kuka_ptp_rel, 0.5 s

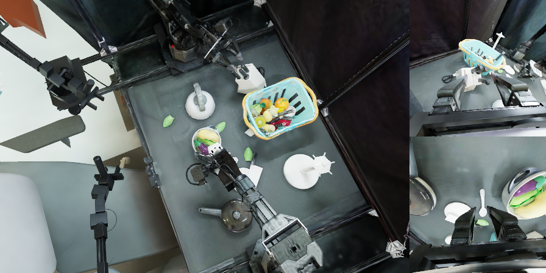R joints 9 17 14 -3 61 -81, -49 -75 56, 5 -2 -100, -4 100 -2, 24. L joints 29 -58 82 -20 -10 -1, 138 257 170, 51 -82 -27, -74 -58 34, 60. Camera -162 -168 1051, 9 23 -97, 93 -38 0

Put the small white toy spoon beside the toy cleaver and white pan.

R: PTP_REL {A1 0.56, A2 -2.51, A3 -1.65, A4 0.12, A5 4.20, A6 0.32}
R: GRIP(25.1)
